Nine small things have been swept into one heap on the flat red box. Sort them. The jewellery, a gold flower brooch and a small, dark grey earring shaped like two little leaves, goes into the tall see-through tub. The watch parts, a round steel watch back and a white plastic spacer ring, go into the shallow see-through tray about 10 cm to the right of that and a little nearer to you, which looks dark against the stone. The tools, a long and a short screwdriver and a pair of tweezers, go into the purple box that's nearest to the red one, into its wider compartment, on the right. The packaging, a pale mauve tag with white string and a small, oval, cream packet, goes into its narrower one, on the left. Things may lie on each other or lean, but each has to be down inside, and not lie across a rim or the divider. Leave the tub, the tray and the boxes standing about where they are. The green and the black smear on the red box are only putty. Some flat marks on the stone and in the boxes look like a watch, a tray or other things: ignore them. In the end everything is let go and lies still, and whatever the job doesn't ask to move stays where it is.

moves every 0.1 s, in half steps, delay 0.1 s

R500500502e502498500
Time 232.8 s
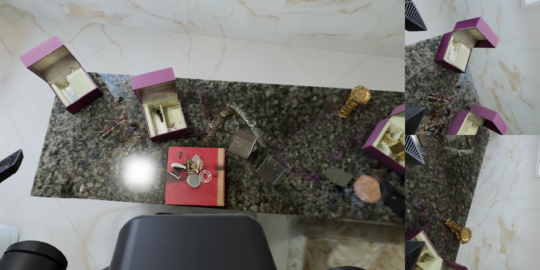C574 R604643274473559576594501533103e586653174 L391643290538558572588501453103e394653189

R500496504500498498500e510494501
R503492508499496494500e520486502
R505488513497494492500e532478503
R506484519497492490500e543470505
R505480526497490486500e549464507
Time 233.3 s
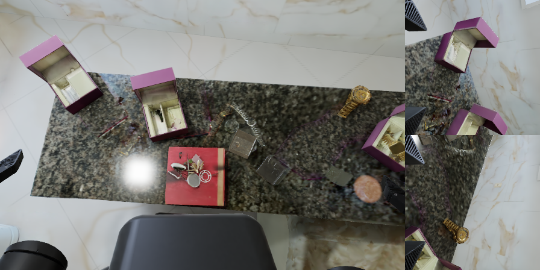C574 R604641277472561574593497537103e592648175 L391643290538558572588501453103e394653189

R503478528496488484500e555456510
R498476534494486483500e560446514
R494474539494484483500e564438519
R486472542494482481500e565430525
R483472546494482479500e564424533
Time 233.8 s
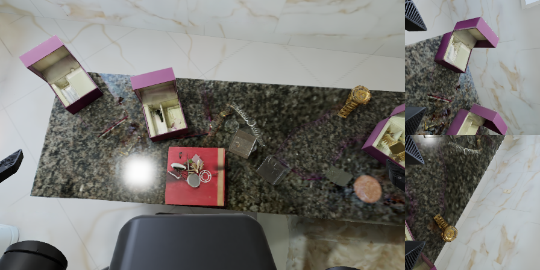C574 R603634286473568568585485550103e607634180 L391643290538558572588501453103e394653189

R473474549492480479500e563416542
R463476552492478479500e558410550
R453478553492476479500e553404559
R443482552490476479500e543400568
R433488551490476479500e535398579
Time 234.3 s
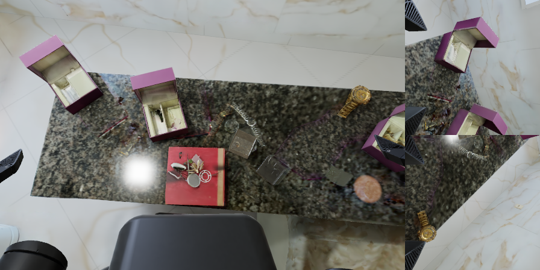C574 R592628300473577557570474567103e620612194 L391643290538558572588501453103e394653189

R423496548490474479500e523398584
R414502545488472479500e512398593
R406510540486472479500e499402601
R397520531486472481500e485408604
R392528522486474481500e473414605
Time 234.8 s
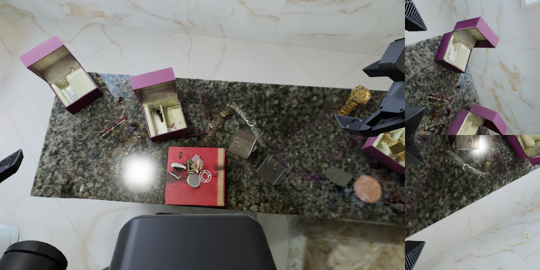C574 R568630310475587542546473584103e622587217 L391643290538558572588501453103e394653189

R391530516488474481500e459420605
R388538506486472481500e447430606
R387546494486474483500e437438603
R385550482486474483500e428448600
R391552473486474483500e420456595
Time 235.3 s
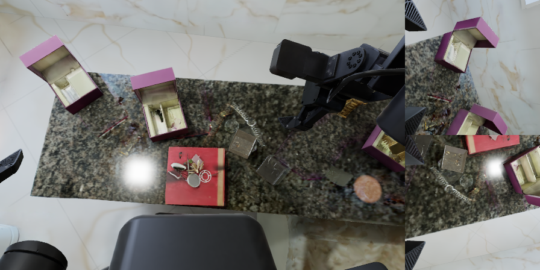C574 R539640310482595526521478595103e609569243 L391643290538558572588501453103e394653189

R396554465486476485500e415466588
R401556456487478487500e412474580
R406556450487478487500e409482572
R416554447489480487500e408488564
R424550444489480487500e409494556
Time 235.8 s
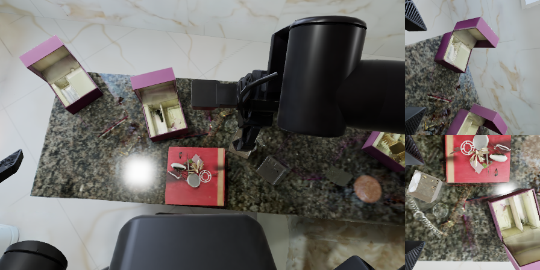C574 R514654298490599512500488599103e587562263 L391643290538558572588501453103e394653189

R431546441489482489500e415500547
R439542442491484491500e422502539
R450538445493486491500e429504530
R456532450493488493500e436506525
R465528457493490495500e448508518
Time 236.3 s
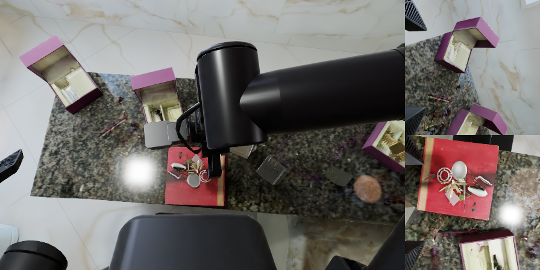C574 R500664284497600503486497599103e568562272 L391643290538558572588501453103e394653189

R474522467495492494500e459506512
R483516474498494496500e469504509
R490508485e484504504
R495502494e494502503
hold
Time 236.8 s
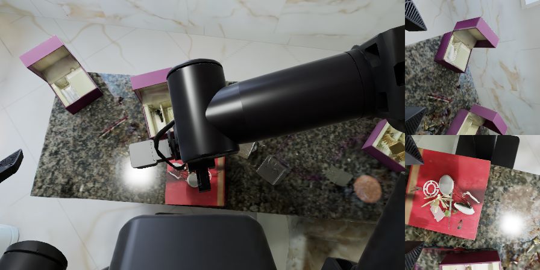C574 R496668278500600501482499598103e561563275 L391643290538558572588501453103e394653189

hold
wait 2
R498502500498498500460
R500504500498500500460
R500506498500500500460
R500506500500500500463
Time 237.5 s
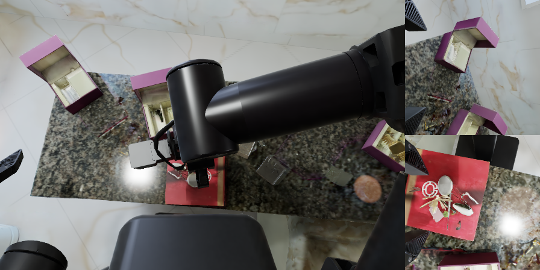C574 R496668278500600500482499598066e561564275 L391643290538558572588501453103e394653189

R500506500500500500478
R500506500500500500488
R498512498498498500500
R494518499498496498500
R492522497500494498500
